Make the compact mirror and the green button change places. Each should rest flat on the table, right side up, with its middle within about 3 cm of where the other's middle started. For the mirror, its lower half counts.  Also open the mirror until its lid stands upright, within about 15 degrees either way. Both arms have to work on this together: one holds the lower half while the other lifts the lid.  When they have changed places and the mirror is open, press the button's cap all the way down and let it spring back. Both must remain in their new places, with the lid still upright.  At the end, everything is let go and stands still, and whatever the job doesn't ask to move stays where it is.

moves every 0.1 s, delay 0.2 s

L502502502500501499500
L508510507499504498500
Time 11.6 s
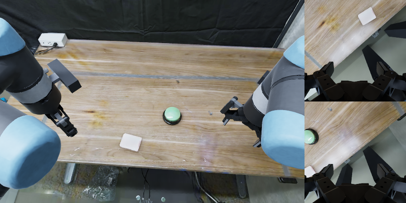C557 R562622301499600500573501431085 L441619307501600500570499429085

L516521514499508495500
L523533521498513493500
L529543525498517490500
L532552527498520489500
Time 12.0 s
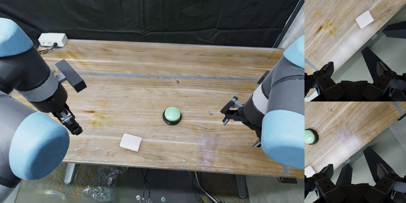C557 R562622301499600500573501431085 L446625312507600499563495423085

L534560526499523487500
L533565524500524485500
L532567520501526484500
L529568515503525483500
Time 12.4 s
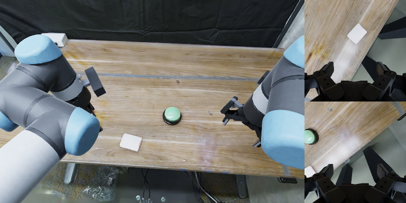C557 R562622301499600500573501431085 L459644321522597494538486408085

L526566509505525483500
L521562503506524483500
L517556498507523484500
L514550494507520486500
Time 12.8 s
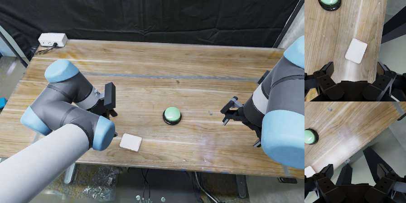C557 R562622301499600500573501431085 L470667326540591489504486401085

L511542491507517487500
L507533490506514489500
L504524491504510491500
L502516493502506495500
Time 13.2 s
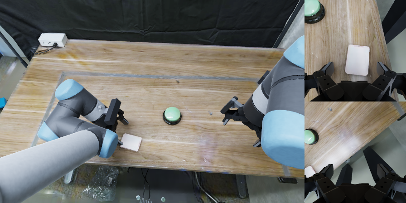C557 R562622301499600500573501431085 L475682324553584486479497402085

L500508495501502498500
L499504496
L499502497
L499502498
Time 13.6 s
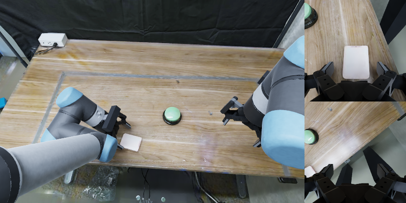C557 R562622301499600500573501431085 L475686323556582486474501403085

L499502498
L499502498
L499501498
hold
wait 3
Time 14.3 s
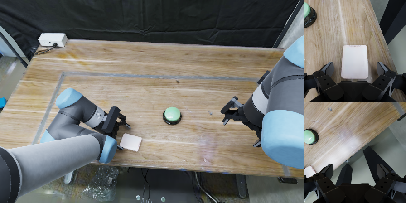C557 R562622301499600500573501431085 L475686322556582485474500403085

L499508501
L497523501500501500500
L496529501
L498519500
L500505500
hold
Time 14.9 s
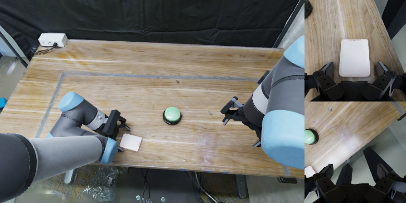C557 R562622301499600500573501431085 L474694323555582485473500404085

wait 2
L500501500
L500502500
hold
L500502500
L500502500
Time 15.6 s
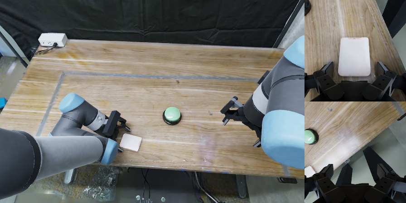C557 R562622301499600500573501431085 L474694323555582485473500404085

L500503500
L500500500
hold
hold
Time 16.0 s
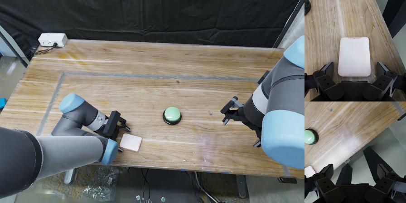C557 R562622301499600500573501431085 L474695323556582485473501404085

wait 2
L500498501
L500493501
L500490502
L500492502
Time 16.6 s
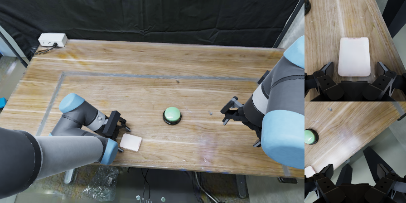C557 R562622301499600500573501431085 L474694323555582485473500404085

L500496502
L500498501
L500498501
hold
